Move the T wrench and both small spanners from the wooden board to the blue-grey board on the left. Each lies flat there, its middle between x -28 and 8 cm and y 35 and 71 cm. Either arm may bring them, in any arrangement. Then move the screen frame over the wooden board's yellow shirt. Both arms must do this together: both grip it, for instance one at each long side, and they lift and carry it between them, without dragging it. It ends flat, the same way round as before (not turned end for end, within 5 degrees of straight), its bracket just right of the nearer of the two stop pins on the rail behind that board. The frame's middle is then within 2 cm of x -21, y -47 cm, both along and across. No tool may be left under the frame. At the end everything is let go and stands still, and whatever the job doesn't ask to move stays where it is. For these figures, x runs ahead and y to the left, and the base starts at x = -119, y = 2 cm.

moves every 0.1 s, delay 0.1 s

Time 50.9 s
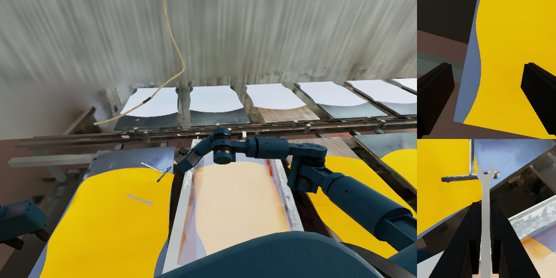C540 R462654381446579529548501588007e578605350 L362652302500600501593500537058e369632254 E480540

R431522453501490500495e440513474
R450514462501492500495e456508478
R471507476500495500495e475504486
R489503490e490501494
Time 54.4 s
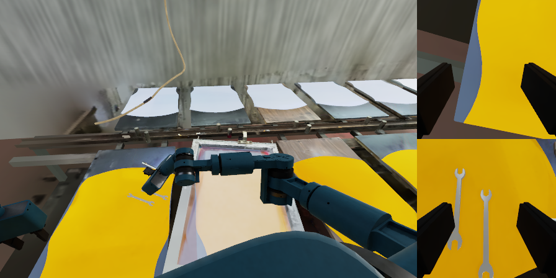C540 R435657362442579522534500594058e553607342 L362652302500600501593500537058e369632254 E480540

R500486500e497500498
R499485500
R499485500
R500488500
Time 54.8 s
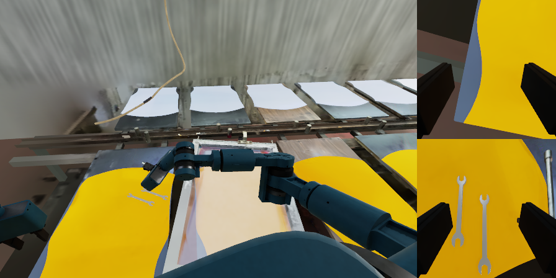C540 R435652363442579522535500594058e553606342 L362652302500600501593500537058e369632254 E480540

R500494500
hold
hold
hold
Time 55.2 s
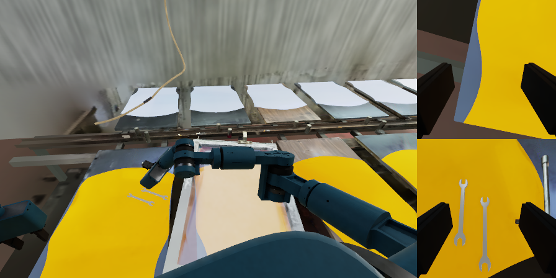C540 R435650363442578522535500594058e553605343 L362652302500600501593500537058e369632255 E480540

B500499495
B500498489
B500497485
B499496482
B499496480
B499496480
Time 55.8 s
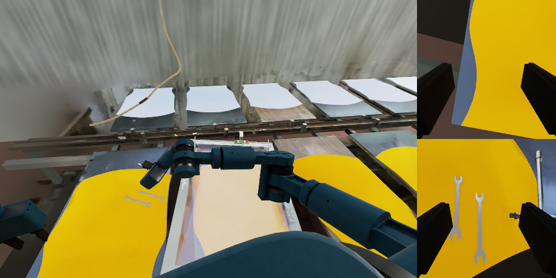C540 R435650363442578522535500594058e553605343 L362652302500600501593500537058e369632254 E480540

B500496479
B500496479
B500495479
B500495479
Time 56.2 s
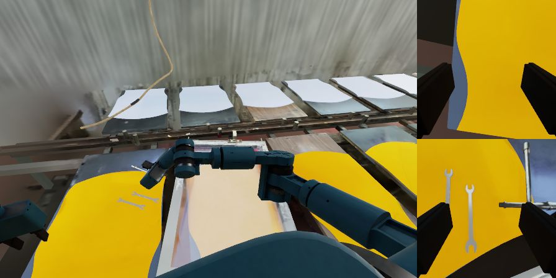C540 R435650363442578522535500594058e553605343 L362652302500600501593500537058e369632254 E480540

B500495480
B500495479
B500496480
B500496479
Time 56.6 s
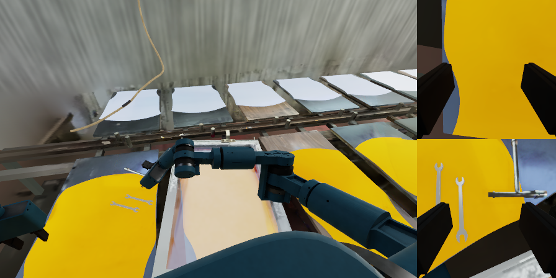C540 R435650363442578522535500594058e553605343 L362652302500600501593500537058e369632254 E480540

B500496479
B500495479
B500495479
B500495479
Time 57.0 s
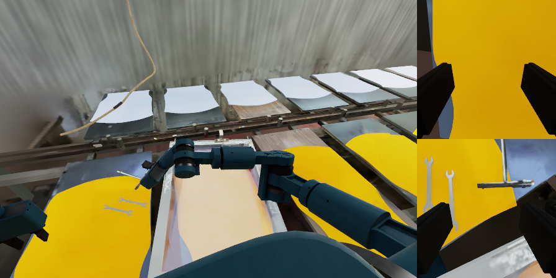C540 R435650363442578522535500594058e553605343 L362652302500600501593500537058e369632254 E480540

B500495480
B500496480
B500496479
B500496479
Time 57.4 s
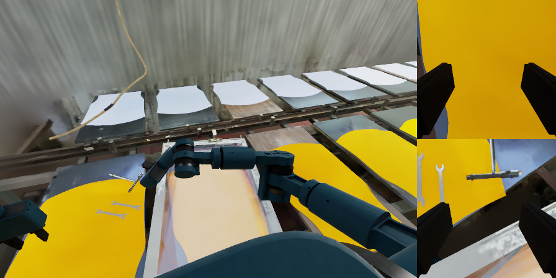C540 R435650363442578522535500594058e553605343 L362652302500600501593500537058e369632255 E480540

B500495479
B500495479
B500495480
B499496480
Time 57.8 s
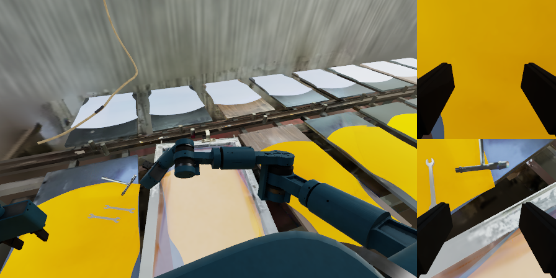C540 R435650363442578522535500594058e553605343 L362652302500600501593500537058e369632254 E480540

B499496480
B499496479
B499495479
B499495479
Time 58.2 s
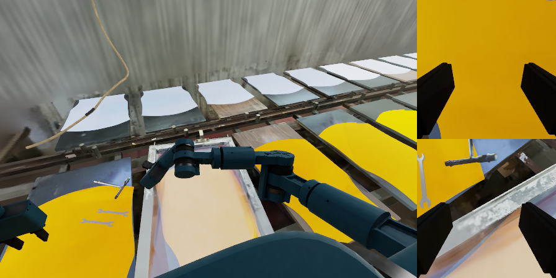C540 R435650363442578522535500594058e553605343 L362652302500600501593500537058e369632254 E480540

B499495479
B499496479
B499496479
B498496479
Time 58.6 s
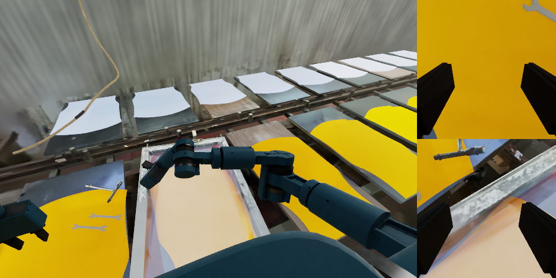C540 R435650363442578522535500594058e553605343 L362652302500600501593500537058e369632254 E480540

B498495479
B498495479
B499495480
B499496480
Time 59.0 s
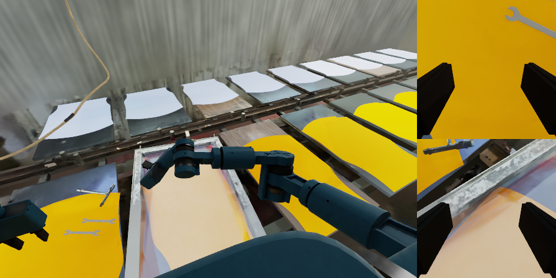C540 R435650363442578522535500594058e553605343 L362652302500600501593500537058e369632254 E480540

B499497485
B499498491
B499498495
hold
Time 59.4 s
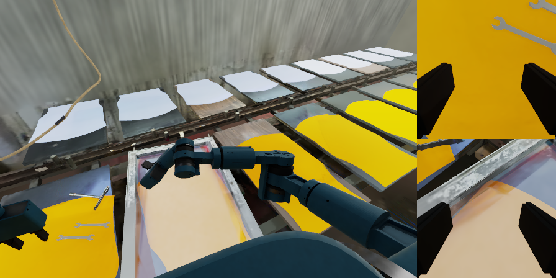C540 R435650363442578522535500594058e553605343 L362652302500600501593500537058e369632254 E480540

hold
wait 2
R504501502499502499500e501501500
R516503507498505498500e506506499
R532505512496510497500e514515498
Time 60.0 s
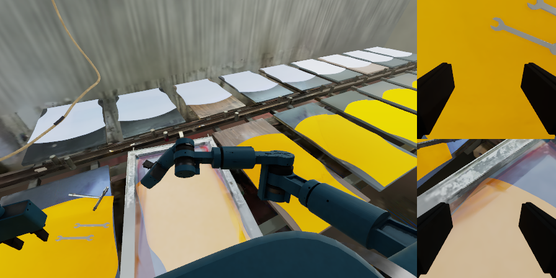C540 R438650364444580523538500593058e555607342 L362652302500600501593500537058e369632254 E480540

R547508517494515496500e520521496
R562510523493519494500e525525494
R576512525492523493500e530528491
R585514524492526493500e532529489
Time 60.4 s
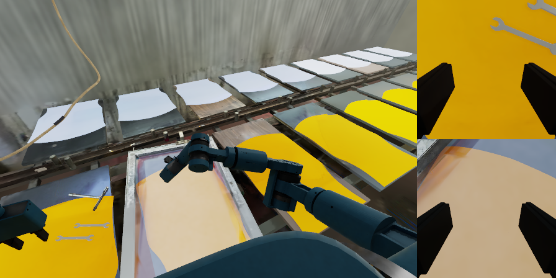C540 R460653372456586528559504580058e563615341 L362652302500600501593500537058e369632254 E480540

R591513522492527493500e534529487
R592512517493527493500e533526485
R589512511494525493500e530523485
R579510505494522494500e526519486
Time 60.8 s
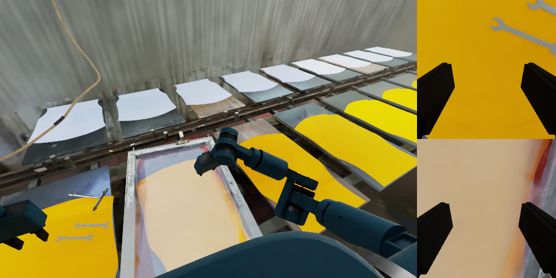C540 R500659381479593532587503550058e576626336 L362652302500600501593500537058e369632254 E480540

R559507501496517496500e520514489
R536504499498510497500e512508493
R512501499499503499500e504503497
hold
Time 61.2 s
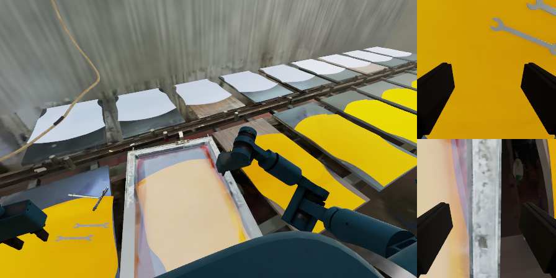C540 R521661381491595530595500530058e583632332 L362652302500600501593500537058e369632254 E480540

hold
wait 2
L504501506e502499502
L517506522502500502500e508498507
L535510541505500503500e515498512
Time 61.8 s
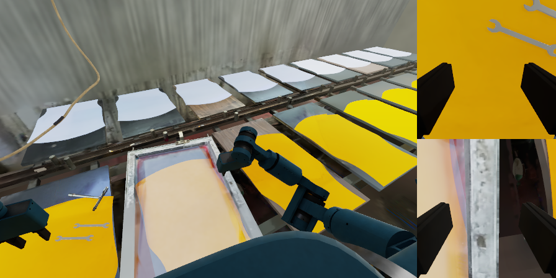C540 R521661381491595530595500530058e583632331 L365654307499600502593500537058e372632256 E480540

L551513554507501504500e521496517
L563514558509502505500e525495520
L572514559510503505500e528494520
L573511553511503503500e528493519
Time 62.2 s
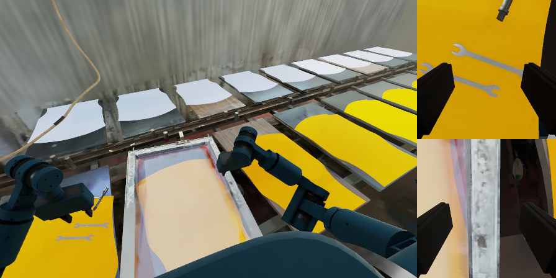C540 R521661381491595530595500530058e583632331 L391660332493598516593501536058e381631263 E480540

L569508544511504502500e526493516
L557505532509504502500e521494512
L535502517506503501500e513496507
L512500505e504499502
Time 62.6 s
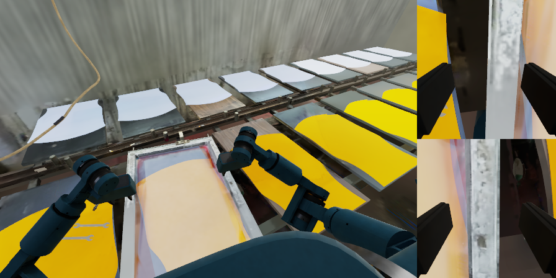C540 R521661381491595530595500530058e583632331 L414663347491595530595499531058e389629269 E480540

L502499501
hold
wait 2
R500506500 L500505500
R500512500 L501511500
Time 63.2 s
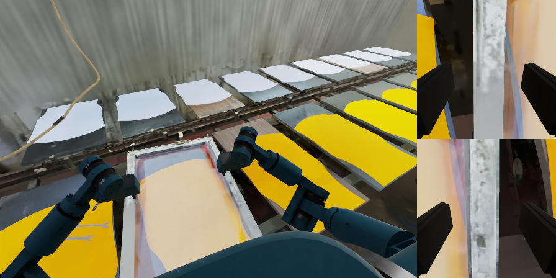C540 R521662381491595530595500530058e583632331 L415663347491595530595499531058e390629269 E480540

R500514499 L501513499
R500513499 L501513499
R500513499 L500512499
R500514499 L500512499500499501500
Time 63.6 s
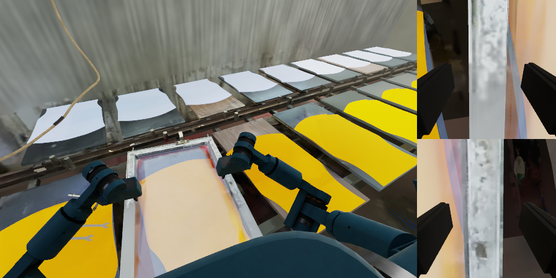C540 R521668381491595530595500530058e585634329 L415669347491595530595499531058e390631267 E480540

R500514499 L501513499
R500509499 L501509499e496500499
R500504500 L500504499e495498500
R500502500500500501460 L499502500500501500460
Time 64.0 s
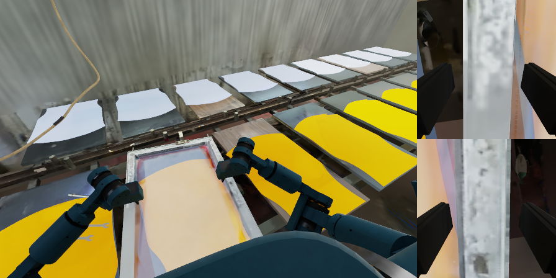C540 R521672381491595530595500530058e586636327 L415673347490595530595500532058e389632266 E480540

R500500500500500501460 L500500500500500500460
R501500500499500500460 L500500500500500500460
R500500500500500500465 L500500500500500500464
R500500500500501500465 L499499500499500500464
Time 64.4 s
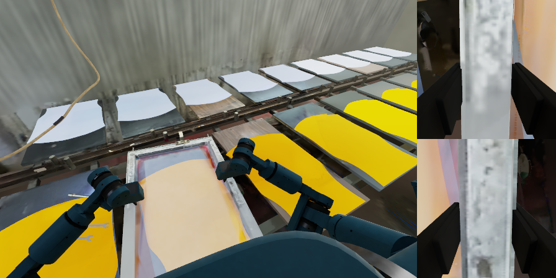C540 R521673381490595530595501531036e586636327 L416673347491595530595499532036e389632266 E480540

R500500500500501500465 L499499500500500500464
R500493500 L500494500
R500487500 L501488500
R500486501 L500486500
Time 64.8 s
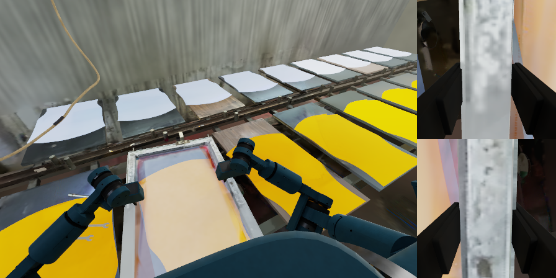C540 R521671380490595529595500531036e586635327 L416671347491595530595500531036e389631266 E480540

R500485501 L499485501
R500485501 L500485501
R504488503 L504487502
R508490504 L508490504
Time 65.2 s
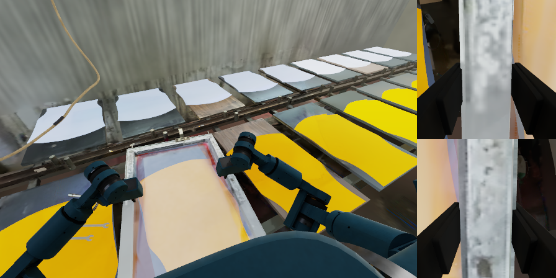C540 R521665381490595529595500531036e585634329 L417665347491595530595500531036e390629269 E480540

R510490504 L510491504
R511491504 L510490503
R511491504 L511490504
R510491504 L511490504
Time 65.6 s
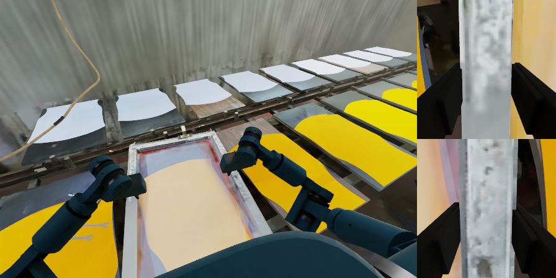C540 R525662382490595529595500531036e587632331 L421662348491595530595499531036e393627271 E480540

R510490504 L510490503e503489509
R510490504 L510490504e502489509
R507494503 L506493503
R502497502 L502497501
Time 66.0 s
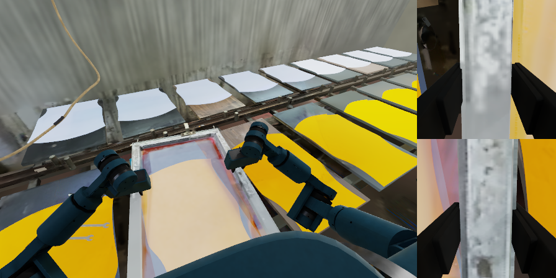C540 R530658383490595529595500531036e589631332 L425659349491595530595499531036e394624274 E480540

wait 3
B499495501
B500490502
B500485503
B500482503
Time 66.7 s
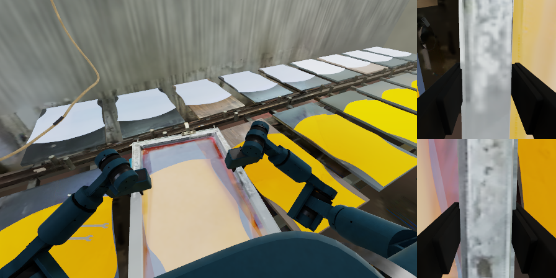C540 R530658383490595529595500531036e590631333 L425658350491595530595499531036e395623275 E480540

B500481503
B500481503
B500481503
B500481503
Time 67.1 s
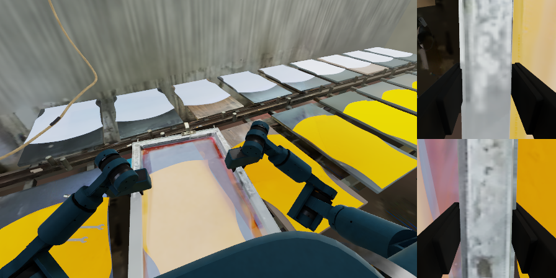C540 R530658383490595529595500531036e590631333 L425658350491595530595499531036e395623275 E480540

B500481504
B500481504
B500481504
B500481504
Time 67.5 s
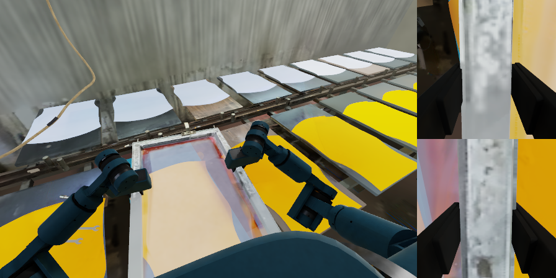C540 R530658383490595529595500531036e590631333 L425658350491595530595499531036e395623275 E480540

B500481503
B500481503
B500481503
B500481504
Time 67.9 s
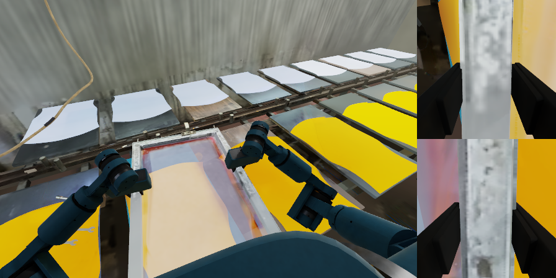C540 R530658383490595529595500531036e590631333 L425658350491595530595499531036e395623275 E480540

B500481504
B500481504
B500481503
B499481503
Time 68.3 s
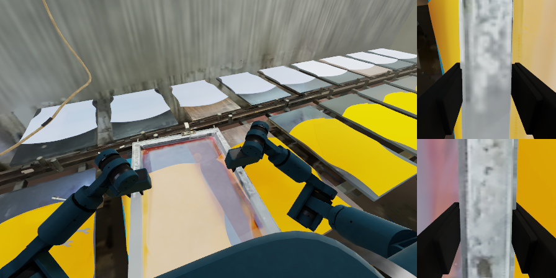C540 R530658383490595529595500531036e590631333 L425658350491595530595499531036e395623275 E480540

B499481503
B500481504
B500481504
B500481504
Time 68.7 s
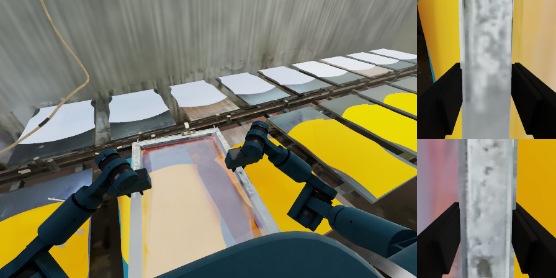C540 R530658383490595529595500531036e590631333 L425658350491595530595499531036e395623275 E480540

B500481504
B500481503
B500481503
B500481503
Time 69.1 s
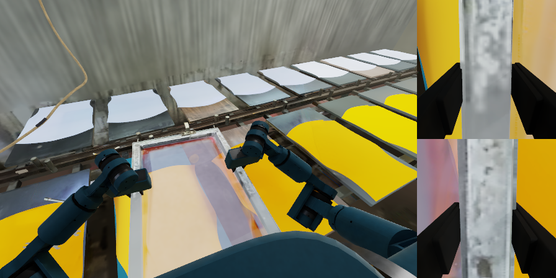C540 R530658383490595529595500531036e590631333 L425658350491595530595499531036e395623275 E480540

B500481504
B500481504
B500481504
B500481503
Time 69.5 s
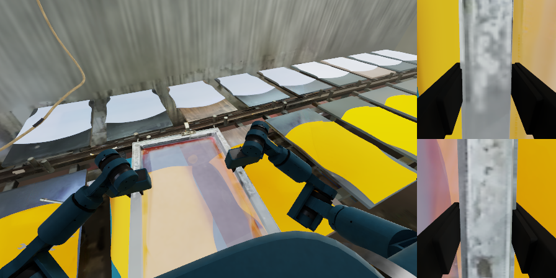C540 R530658383490595529595500531036e590631333 L425658350491595530595499531036e395623275 E480540

B500481503
B500481503
B500481504
B500481504
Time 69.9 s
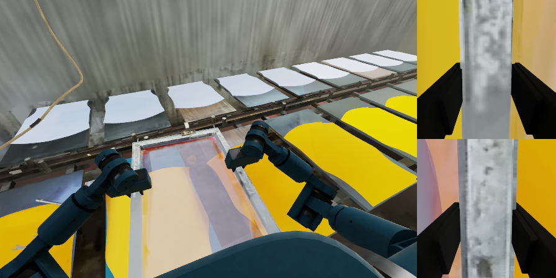C540 R530658383490595529595500531036e590631333 L425658350491595530595499531036e395623275 E480540

B500481504
B500481503
B500481503
B500481503
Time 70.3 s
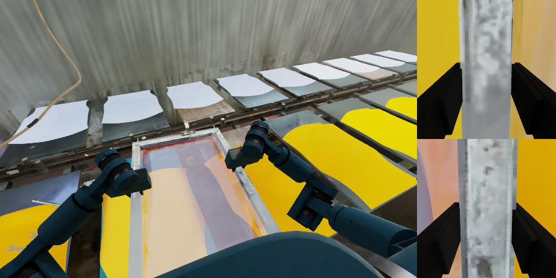C540 R530658383490595529595500531036e589631333 L425658350491595530595499531036e395623275 E480540

B500481504
B499481504
B499481504
B500481503
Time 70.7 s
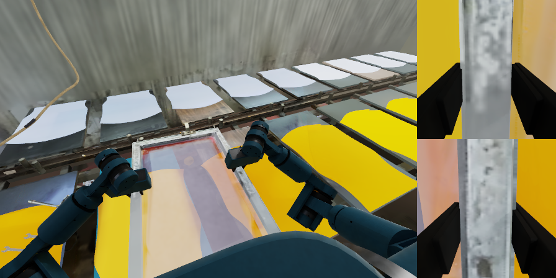C540 R530658383490595529595500531036e590631333 L425658350491595530595499531036e395623275 E480540

B500481503
B500481503
B500481504
B500481504
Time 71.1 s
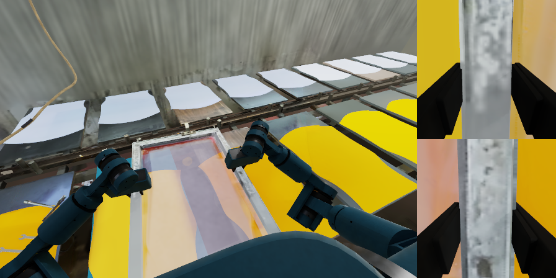C540 R530658383490595529595500531036e589631333 L425658350491595530595499531036e395623275 E480540

B500481504
B500481504
B500481503
B500481503
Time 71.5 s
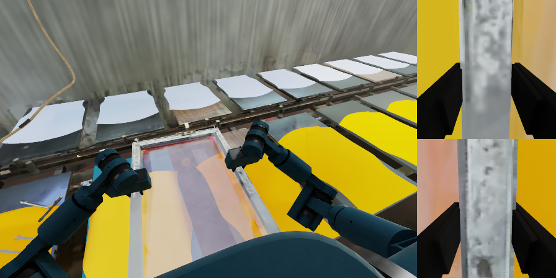C540 R530658383490595529595500531036e589631333 L425658350491595530595499531036e395623275 E480540

B500481503
B500481504
B501481504
B501481503
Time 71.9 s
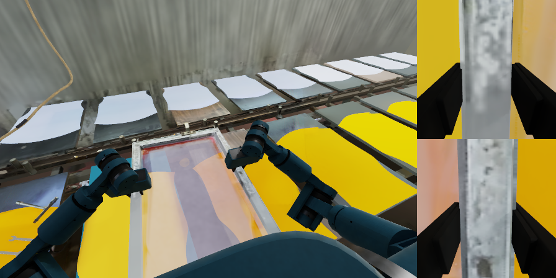C540 R530658383490595529595500531036e590631333 L425658350491595530595499531036e395623275 E480540

B501481503
B501481504
B501481504
B501481504
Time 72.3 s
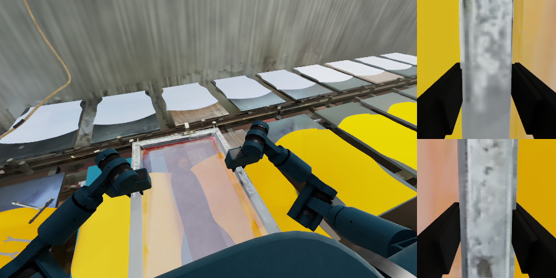C540 R530658383490595529595500531036e589631333 L425658350491595530595499531036e395623275 E480540

B501482504
B501482503
B501482503
B502481503
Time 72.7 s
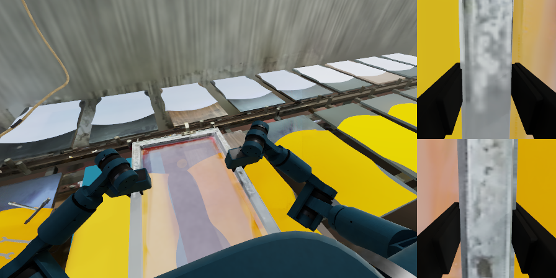C540 R530658383490595529595500531036e590631333 L425658350491595530595499531036e395623275 E480540

B502481504
B502481504
B502481504
B502481504
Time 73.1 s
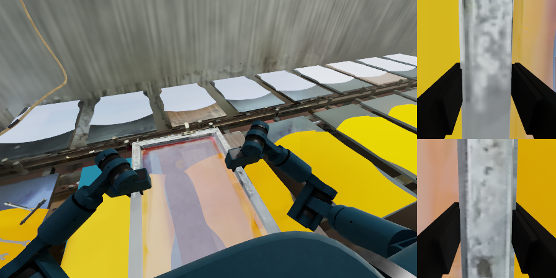C540 R530658383490595529595500531036e590631333 L425658350491595530595499531036e395623275 E480540

B502481503
B502481503
B502481503
B502481504
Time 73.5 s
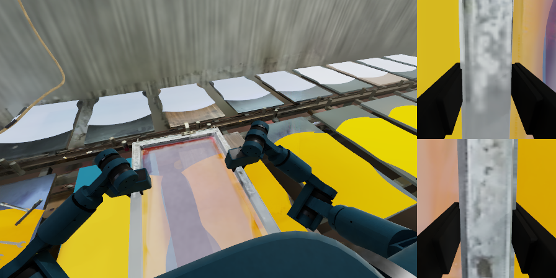C540 R530658383490595529595500531036e589631333 L425658350491595530595499531036e395623275 E480540

B502481504
B502481504
B502481504
B502481503
